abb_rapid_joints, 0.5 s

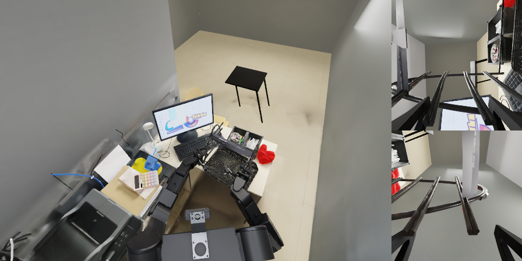R joints -9 27 13 -128 56 35 70, 417 -317 350, 80 -60 1, -1 0 100, 90. L joints 40 0 -34 67 -70 -11 25, 594 -95 280, 56 -83 -3, -1 3 -100, 68. Camera -113 0 1316, 66 -3 -75, -8 -100 -3
T_ROB_R: MoveAbsJ [-9.0,26.6,12.8,-127.5,55.5,35.4,69.6], vmax, fine, tool0;
T_ROB_R: g_MoveTo 90.5;
T_ROB_L: MoveAbsJ [39.6,-0.4,-34.4,66.8,-69.6,-11.2,25.3], vmax, fine, tool0;
T_ROB_L: g_MoveTo 68.2;

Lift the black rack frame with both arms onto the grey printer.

T_ROB_R: MoveAbsJ [-8.8,26.6,13.2,-127.7,55.2,35.5,69.3], vmax, fine, tool0;
T_ROB_R: g_MoveTo 91.6;
T_ROB_L: MoveAbsJ [39.6,0.7,-34.2,66.5,-68.9,-11.0,25.6], vmax, fine, tool0;
T_ROB_L: g_MoveTo 27.6;
